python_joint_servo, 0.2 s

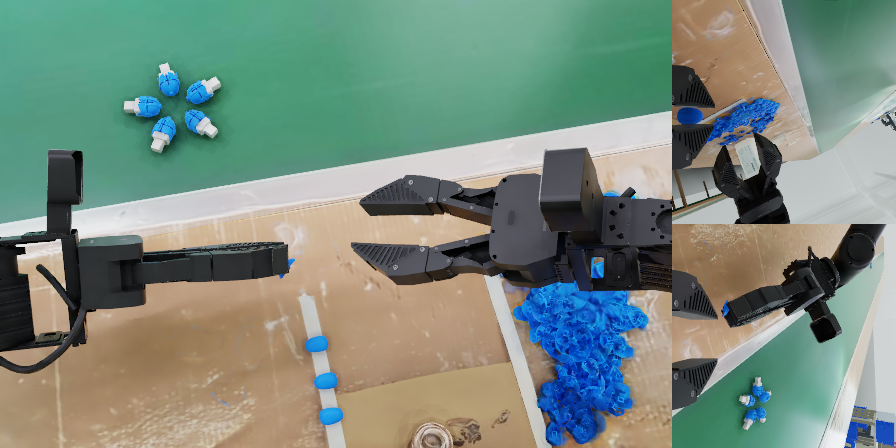R joints -66 -75 101 -127 -58 -2 8, 384 -48 126, 34 84 -42, 93 -38 0, 38. L joints -57 60 -84 -95 102 30 -40, 384 47 94, -2 -97 -25, -47 -21 86, 16. Camera 151 31 768, 35 -7 -93, -19 -98 0
right.servo_j([-1.160, -1.313, 1.769, -2.213, -1.005, -0.038, 0.138])
right.gripper.move(0.038)
left.servo_j([-0.998, 1.043, -1.469, -1.656, 1.776, 0.521, -0.697])
left.gripper.move(0.016)

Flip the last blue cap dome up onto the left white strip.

right.servo_j([-1.253, -1.350, 1.731, -2.251, -1.057, 0.143, 0.208])
right.gripper.move(0.040)
left.servo_j([-1.032, 1.036, -1.476, -1.692, 1.640, 0.501, -0.692])
left.gripper.move(0.009)
